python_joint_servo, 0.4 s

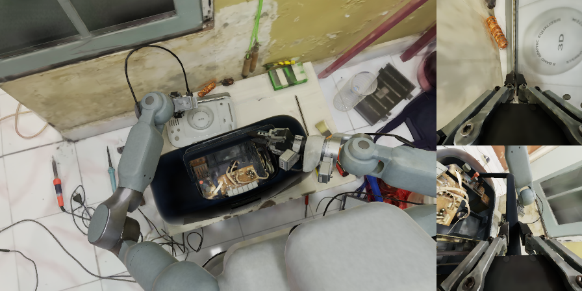R joints -58 16 -11 134 -17 1 -5, 355 -22 290, 52 80 -29, 45 4 89, 21. L joints 21 -58 20 -75 27 17 60, 607 137 41, 34 -28 -90, -92 9 -38, 3. Camera 133 140 1192, 24 -7 -97, -27 -96 0
right.servo_j([-1.010, 0.282, -0.200, 2.343, -0.303, 0.018, -0.083])
right.gripper.move(0.021)
left.servo_j([0.367, -1.011, 0.344, -1.305, 0.465, 0.295, 1.045])
left.gripper.move(0.003)

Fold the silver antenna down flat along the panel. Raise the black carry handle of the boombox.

right.servo_j([-1.189, 0.227, -0.282, 2.362, -0.701, -0.052, 0.295])
right.gripper.move(0.000)
left.servo_j([0.368, -1.011, 0.343, -1.305, 0.464, 0.294, 1.045])
